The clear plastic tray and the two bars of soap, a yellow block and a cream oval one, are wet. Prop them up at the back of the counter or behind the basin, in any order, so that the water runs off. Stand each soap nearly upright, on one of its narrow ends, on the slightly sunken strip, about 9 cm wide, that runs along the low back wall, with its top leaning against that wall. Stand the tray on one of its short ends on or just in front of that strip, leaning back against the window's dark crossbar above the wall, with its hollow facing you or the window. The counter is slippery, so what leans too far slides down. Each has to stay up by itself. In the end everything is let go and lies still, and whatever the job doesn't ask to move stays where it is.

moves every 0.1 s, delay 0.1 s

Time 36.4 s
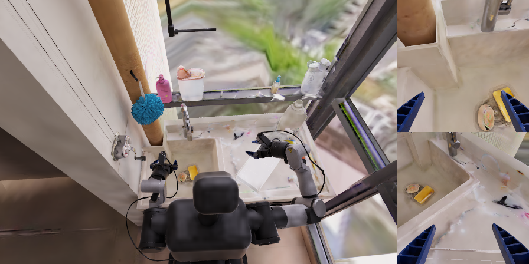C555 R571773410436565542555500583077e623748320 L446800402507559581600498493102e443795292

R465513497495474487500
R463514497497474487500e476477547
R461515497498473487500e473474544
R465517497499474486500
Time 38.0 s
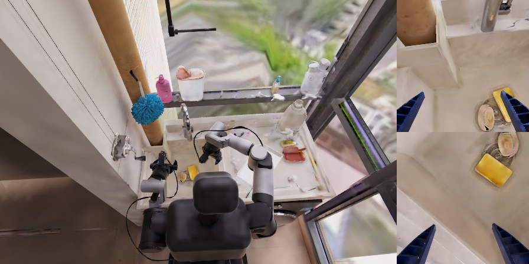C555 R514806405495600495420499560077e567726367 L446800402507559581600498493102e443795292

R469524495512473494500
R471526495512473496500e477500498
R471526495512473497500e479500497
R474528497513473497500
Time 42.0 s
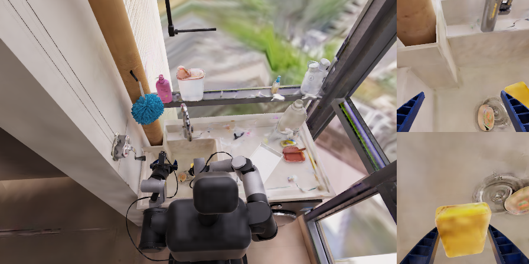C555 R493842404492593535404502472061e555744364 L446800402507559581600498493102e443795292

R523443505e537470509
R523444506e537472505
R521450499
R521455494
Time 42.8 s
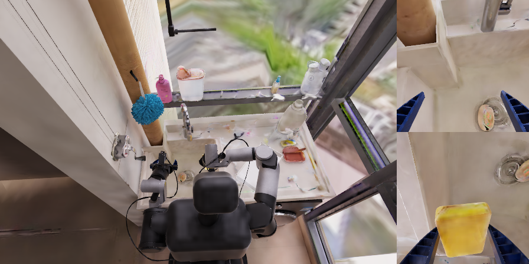C555 R512808403499595530401502490061e575723366 L446800402507559581600498493102e443795292

R510489511492529501490e485485501
R508490511492529502490e485483501
R509491513493529502490
R510493512492529503490
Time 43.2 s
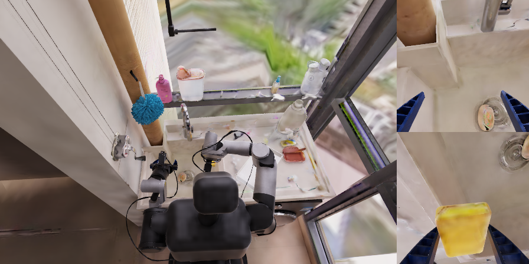C555 R517804405507598516405501531061e570718367 L446800402507559581600498493102e443795292

R508494511492529505490
R508494512492530506490e495494500
R508496511493529507490e497493500
R510495516495529506490
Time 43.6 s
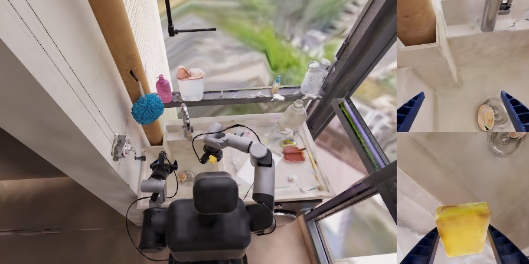C555 R520802408502600501426501567061e568718367 L446800402507559581600498493102e443795292

R510495515494529507490
R510497514495530508490
R510497514496530509490
R510497515497529510490
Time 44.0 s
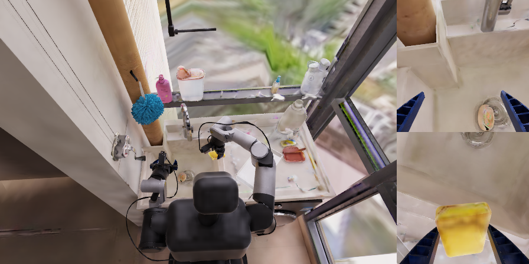C555 R524800413491599495459501591061e570718367 L446800402507559581600498493102e443795292

R509498516498529510490e520497497
R509498515498529510490e523496496
R512498517500529509490
R510498517501529510490
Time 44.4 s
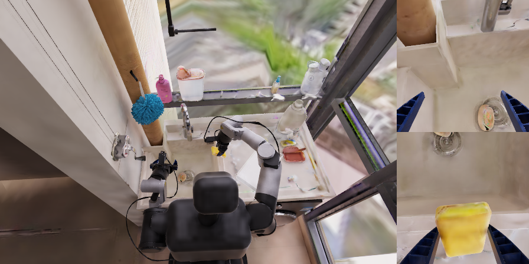C555 R527799419475597500501500600061e578718366 L446800402507559581600498493102e443795292

R509499515502528510490
R508499516503528510490
R509500516504528510490
R510501516505528509490
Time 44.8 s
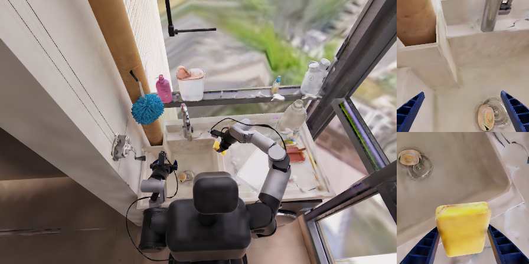C555 R530799426464592517542500591061e590717362 L446800402507559581600498493102e443795292

R510501515506528508490
R508501515506527507490
R507500516507527507490e510498494
R506500517508527506490e506501497
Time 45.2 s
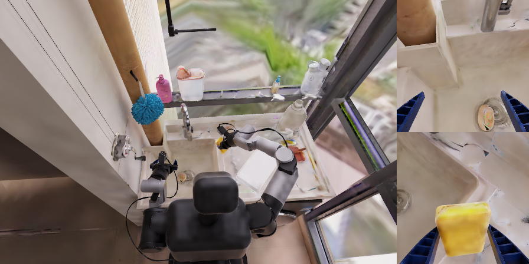C555 R534799434466585540576499565061e597715358 L446800402507559581600498493102e443795292

R504501517509527506490
R504501518511528506490
R504503522513528505490
R504504527514529504490e492600494
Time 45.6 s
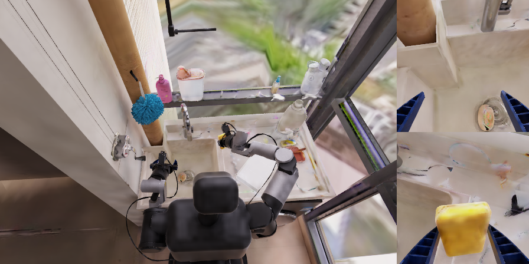C555 R537799442481576562595497532061e596721358 L446800402507559581600498493102e443795292

R504507536514529507490e475607490
R511510544514529507490e459592488
R510517538508517505490
R501515533504505503490
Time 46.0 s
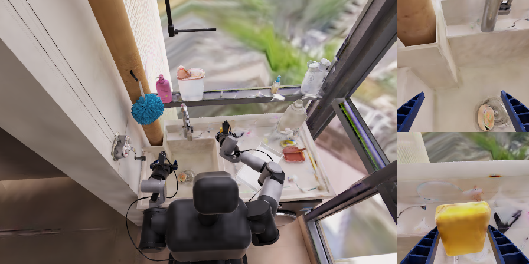C555 R539800457502561580600498499061e586751357 L446800402507559581600498493102e443795292

R502505532
R500502529e473506503
R499499517e481507500
R500501504
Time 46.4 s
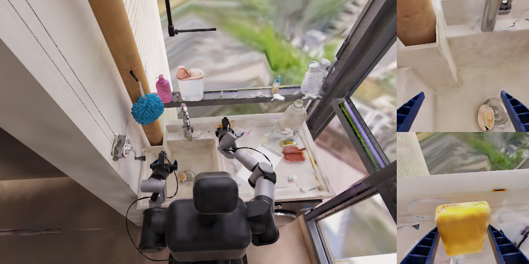C555 R540803468503558581600498497061e577755358 L446800402507559581600498493102e443795292

hold
hold
R500498501
R500498501
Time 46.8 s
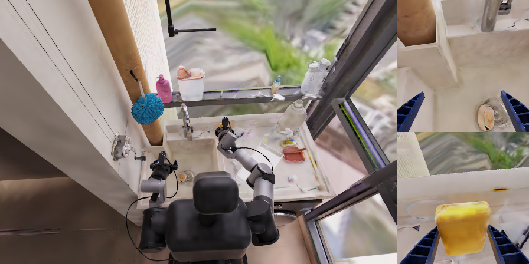C555 R540804468503558581600499496061e575756358 L446800402507559581600498493102e443795292

hold
R499506508
R497513516
R497516518
R496515517
R498512513
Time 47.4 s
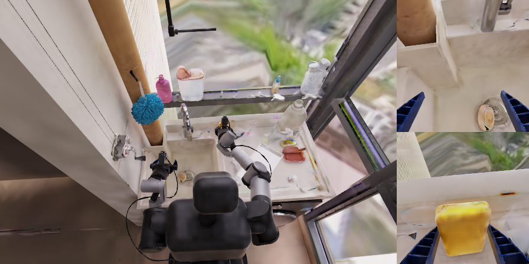C555 R539809474503558581600499497061e568754360 L446800402507559581600498493102e443795292

R498510510
R499507507
R499504504
R499501501
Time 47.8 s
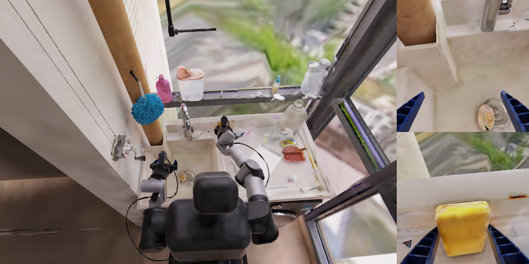C555 R539812478503558581600499496061e560752361 L446800402507559581600498493102e443795292

R500501500
hold
hold
hold
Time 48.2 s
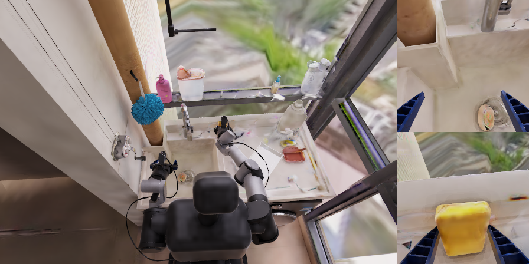C555 R539812478503558581600499496061e559751361 L446800402507559581600498493102e443795292

hold
R500501499500500500518
R500501499500500500518
R500501500500500500516
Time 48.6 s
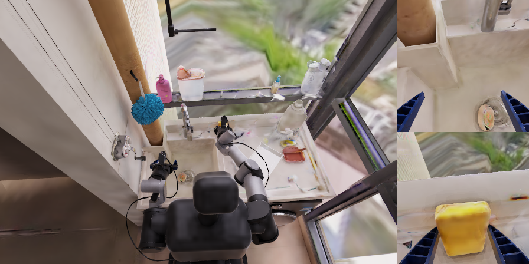C555 R539813478503558581600499497068e559751361 L446800402507559581600498493102e443795292

hold
hold
R498499500
hold
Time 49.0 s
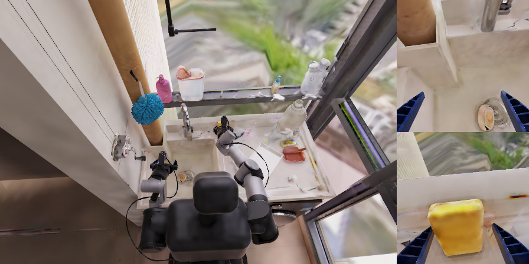C555 R539813478504558581600499496077e559752361 L446800402507559581600498493102e443795292

hold
hold
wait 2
R500493490500500500507 L508518495496502501478
R499486480500500500507 L517536491492503502478
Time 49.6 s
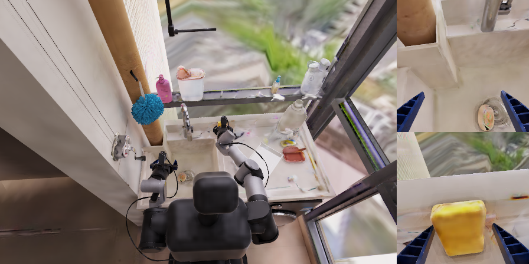C555 R539812478504558581600499496078e561752361 L447800402507559580600498493098e443795292

R498480472 L523548487486505504487e488498496
R498477467 L525548485483507505500e478497507
R498474464 L523548485482508508500
R499473463e524516486 L524548487482508508500
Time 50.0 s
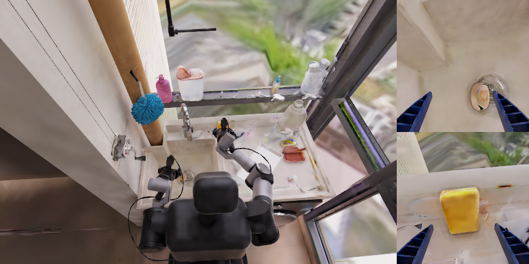C555 R538804466504558581600499496083e575757357 L455819396507574567599503486081e439794292

R499478471e514516487 L524549490481508508500e490496528
R499485478 L522549492481507508500e483493536
R499492489 L513543499486505507500
R500497497 L509536504491504505500
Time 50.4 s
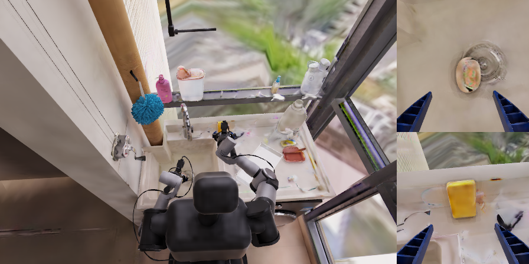C555 R537796455503558581600499497083e581761353 L463839392503589545596510475081e437792302

L504520504496502503500e496496513
L502506501e493497506
hold
hold
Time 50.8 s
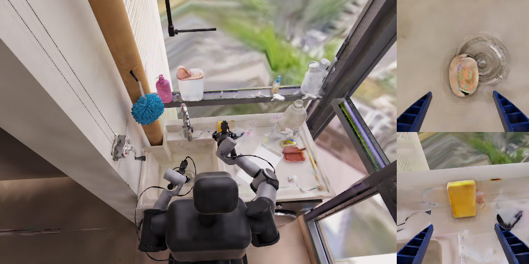C555 R537796455503558581600499497083e581761353 L465846393500592540595512472081e436791307

hold
L500512505
L500524510
L500529510
L501527509e491493515
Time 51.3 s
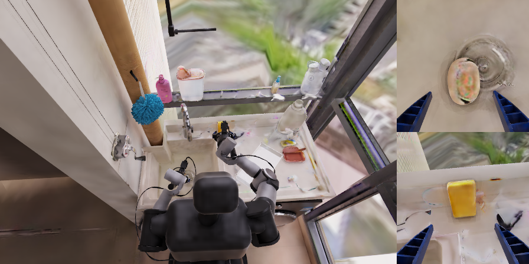C555 R537796455503558581600499497083e581761353 L465852395501591540595512472081e436791309

L501522507e486492516
L497516506
L500510505
L500507503
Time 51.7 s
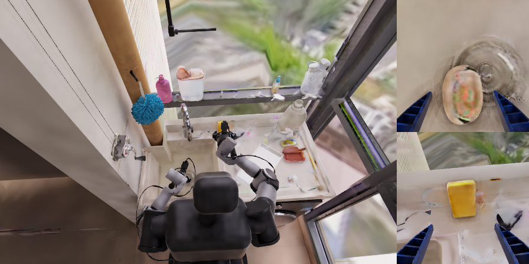C555 R537796455503558581600499497083e581761353 L465860398500592540595512472081e434789313

L501504501500499500460e491494508
L501501500500499500460e490494507
L499500501500501501460
L500500500500501500460
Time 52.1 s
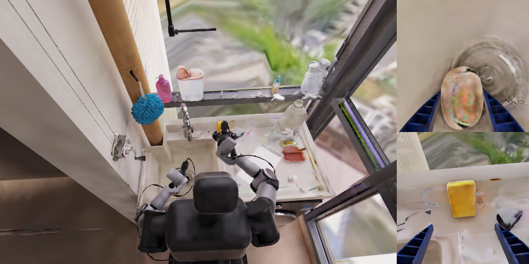C555 R537796455503558581600499497083e581761353 L465861398500592540596512473055e432788315

L499500500500500500460
L500500500500500500460
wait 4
L505482501
L510465502
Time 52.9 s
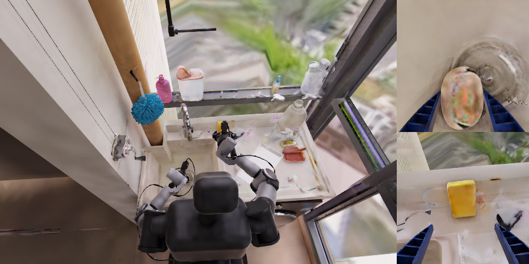C555 R537796455503558581600499497083e581761353 L465861398500592539595512472055e432788316

L524463508502493497490
L533472509502486494490e512496519
L538485507503481491490e517498517
L533493508504478491490
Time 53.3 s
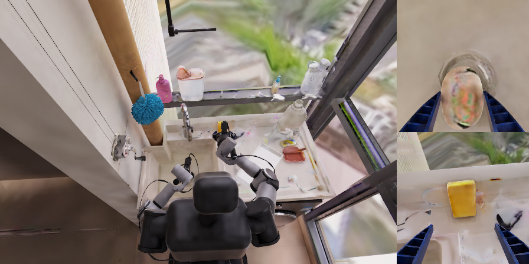C555 R537796455503558581600499497083e581761353 L475849400500591541599506488055e436787319

L533505505504476491490
L533510504505475491490
L531518503503483493490e519497511
L530522504502492497490
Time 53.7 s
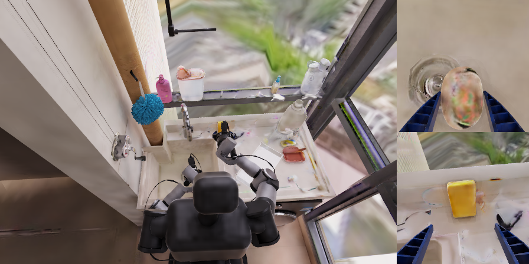C555 R537796455503558581600499497083e581761353 L488851402497589546597492522055e447789321

L517518503501497500490
L508513501
L499509501
L499507500
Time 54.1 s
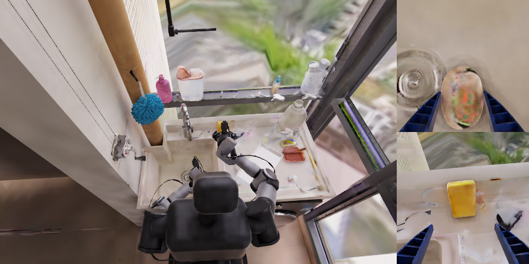C555 R537796455503558581600499497083e581761353 L494857402497589546596490526055e451787324

L500503500
hold
hold
hold
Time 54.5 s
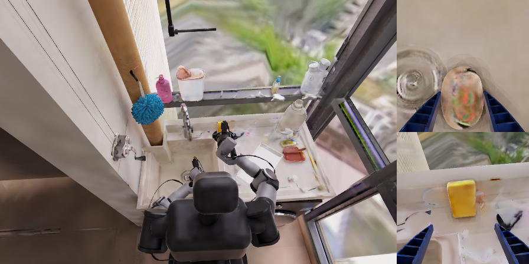C555 R537796455503558581600499497083e581761353 L494859402497589546596490526055e452787324

L500500500500500500520
L500500500500500500520
L500500500500500500517
hold
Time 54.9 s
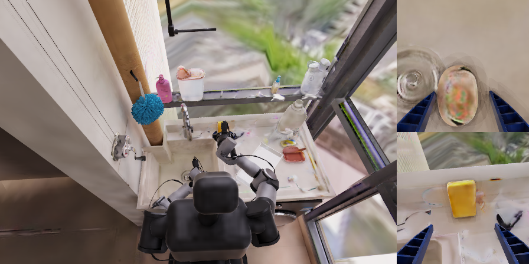C555 R537796455503558581600499497083e581761353 L494859402497589546596490526072e452787324

hold
hold
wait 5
R500498481497500500500 L496481500
R500496462494499500500 L493462500
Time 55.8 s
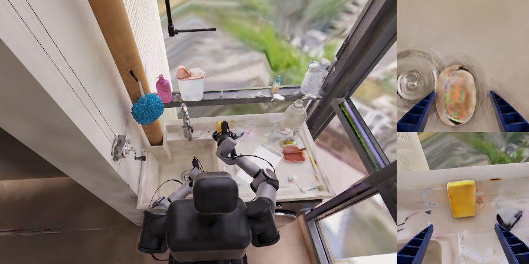C555 R537796454504559581600499496083e582761352 L494858402496589545596491526073e450787324

R493498455490489500500 L485450502504506501500
R490501457487479500500e527497491 L478448501506511502500
R493501467488475498500e529489494 L467451498508512504500
R494502475489474498500 L464453497511513505500
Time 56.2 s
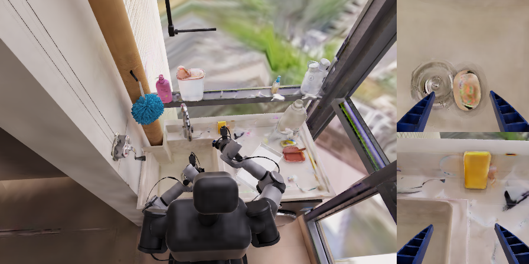C555 R533797436488571569598499517083e590760349 L487838402499586551598492515073e440786323

R495502482491473496500 L459459495511514505500
R495501485492473496500 L457462494511514504500
R494502486493473496500e510476508 L453464494512510503500
R494502487494473495500e505476510 L451467492512507503500
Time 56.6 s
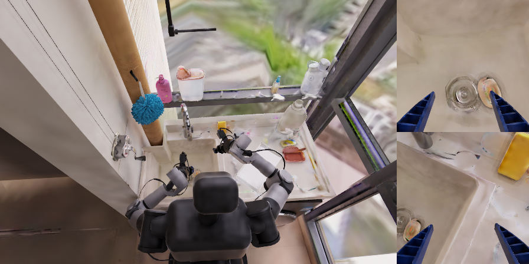C555 R529799427467581549583501556083e597753350 L471821401506577564600496495073e419780316

R495504488495472493500 L449472491510503503500
R493505487495472493500 L448475491508501502500
R491506487495472493500 L456482493504500502500
R489507486495472493500 L463489494e483482477
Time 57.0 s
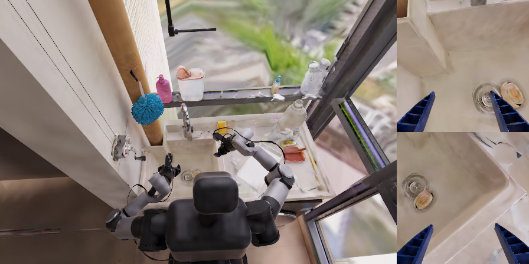C555 R527801421459588526553500585083e596746354 L451810399508568573600499490073e401771302

R489507486497472493500e479481516 L481494497e494494486
R488508486498472492500e477479516 L493498499
R491509488499472490500
R489509487499472491500
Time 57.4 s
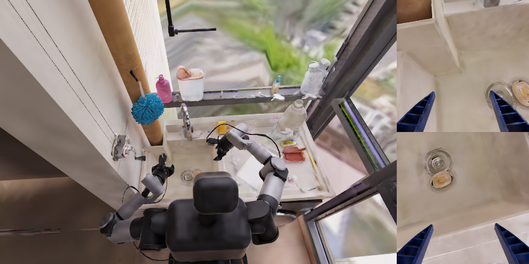C555 R523804415463593505514501599083e587740361 L444809399506568573600501491073e398767298

R487509487500472492500
R487510487501471491500e469486509
R487511487502471491500e470485508
R489511490504471491500
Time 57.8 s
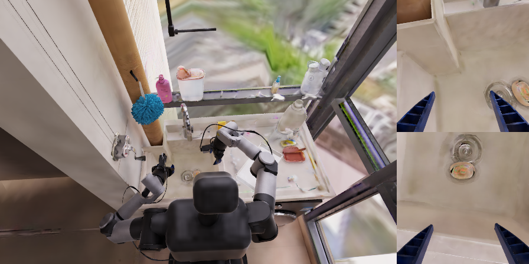C555 R518809409476597491472502596083e575737365 L444808399507568573600501490073e398767298

R488512489504471492500
R487512489505471492500
R487513490505471493500
R486514490506471494500e481491501
